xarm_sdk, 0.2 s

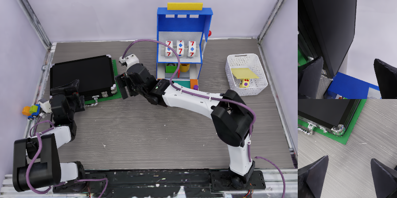R 363 111 156, 68 51 -53, 56 -82 -7, 70. L 365 333 122, 91 18 -37, 36 7 93, 84. Camera -168 15 970, 49 1 -87, -1 -100 -2
right.set_servo_cartesian([363.0, 111.2, 156.0, -172.5, -57.5, 27.9])
right.set_gripper_position(668)
left.set_servo_cartesian([364.7, 332.7, 121.6, 111.6, -0.2, 101.1])
left.set_gripper_position(810)

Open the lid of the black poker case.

right.set_servo_cartesian([382.3, 160.1, 126.6, -175.9, -68.2, 48.7])
left.set_servo_cartesian([364.7, 332.7, 121.6, 111.5, -0.2, 101.1])
left.set_gripper_position(819)
